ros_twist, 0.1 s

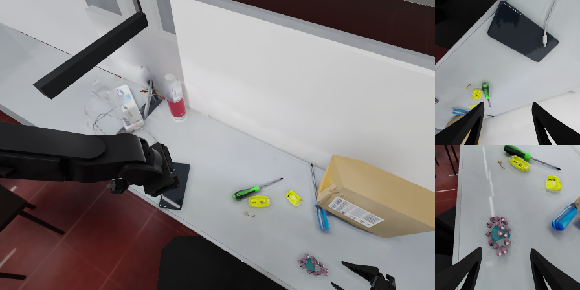R 168 -291 69, 53 56 -63, 74 -67 2, 57. L 396 138 178, 13 -29 -95, 92 39 1, 58. Base. Camera 217 26 655, 49 -1 -87, -1 -100 1

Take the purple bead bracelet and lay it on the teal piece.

right_twist: {linear: {x: -0.014, y: 0.019, z: 0.049}, angular: {x: 0.09, y: 0.02, z: 0.00}}
right_gripper: {position: 0.058}
left_twist: {linear: {x: 0.000, y: 0.000, z: 0.000}, angular: {x: 0.00, y: 0.00, z: 0.00}}
left_gripper: {position: 0.058}
cmd_vel: {linear: {x: 0.000, y: 0.000}, angular: {z: 0.00}}
